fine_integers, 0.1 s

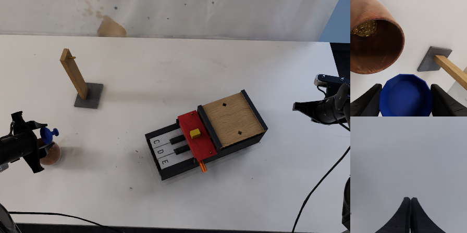R 388 -388 132, 28 -8 -96, -23 -97 2, 0. L 308 387 126, 60 -19 -77, 78 33 53, 50. Camera -7 6 875, 46 2 -89, 3 -100 0
38793,-38799,13197,30383,-3444,4559,0,30755,38737,12648,14951,19782,2952,4981

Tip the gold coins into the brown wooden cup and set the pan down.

38778,-38811,13192,30391,-3424,4541,0,31008,39175,13688,17475,18914,4713,4474
